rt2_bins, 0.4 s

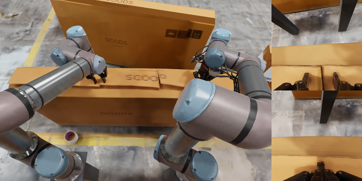R 442 -397 762, -21 0 -98, 0 100 0, 0. L 441 184 766, -21 -22 -95, -1 98 -22, 50. Camera -89 -29 1567, 51 1 -86, 2 -100 1

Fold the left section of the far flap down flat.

0 124 128 149 128 128 128 255 124 128 149 128 128 128 111
